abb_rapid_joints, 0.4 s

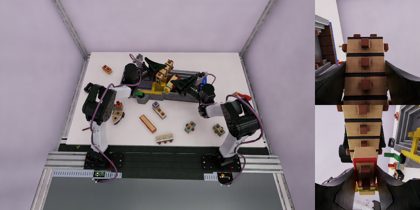R joints 19 101 37 69 -28 88, 373 -56 194, 67 74 8, 11 1 -99, 31. L joints -22 115 66 53 33 -86, 455 -2 207, 58 -81 3, -10 -4 99, 63. Camera -168 6 935, 48 2 -88, 2 -100 -2
T_ROB_R: MoveAbsJ [19.4,100.9,36.5,69.1,-27.9,88.1], vmax, fine, tool0;
T_ROB_R: g_MoveTo 31.3;
T_ROB_L: MoveAbsJ [-21.5,115.4,65.9,52.5,33.1,-86.4], vmax, fine, tool0;
T_ROB_L: g_MoveTo 63.0;

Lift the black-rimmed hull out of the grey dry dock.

T_ROB_R: MoveAbsJ [21.2,102.6,38.7,69.3,-25.8,88.7], vmax, fine, tool0;
T_ROB_R: g_MoveTo 0.0;
T_ROB_L: MoveAbsJ [-21.5,115.4,65.8,52.8,33.0,-86.4], vmax, fine, tool0;
T_ROB_L: g_MoveTo 21.7;
